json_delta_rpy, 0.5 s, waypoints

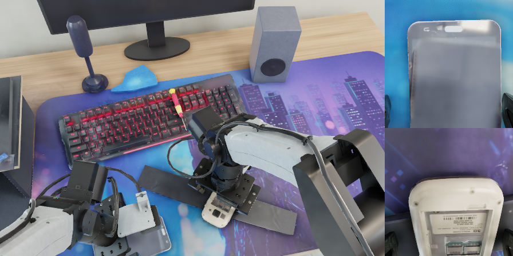R 286 -121 21, 0 1 -100, -65 -76 -1, 89. L 238 82 18, 8 -41 -91, -99 -15 -1, 98. Camera -15 4 751, 56 -11 -82, -19 -98 0

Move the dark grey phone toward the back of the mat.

{"right": {"position": {"x": -2.3, "y": -2.7, "z": -4.8}, "rotation": {"roll": -0.3, "pitch": 0.6, "yaw": -0.2}}, "left": {"position": {"x": -7.4, "y": 4.2, "z": -8.3}, "rotation": {"roll": 1.0, "pitch": 0.9, "yaw": 0.8}}}
